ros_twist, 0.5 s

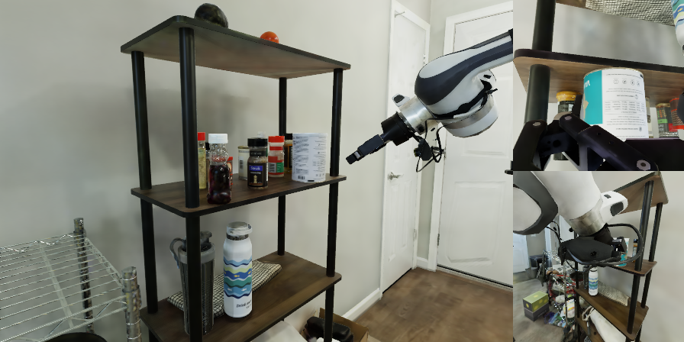R 550 -165 419, 75 25 -61, -32 95 0, 88. Camera 111 557 514, 75 -64 -16, -65 -76 0

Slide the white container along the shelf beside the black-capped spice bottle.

twist: {linear: {x: 0.003, y: -0.002, z: 0.002}, angular: {x: 0.00, y: -0.01, z: 0.00}}
gripper: {position: 0.088}
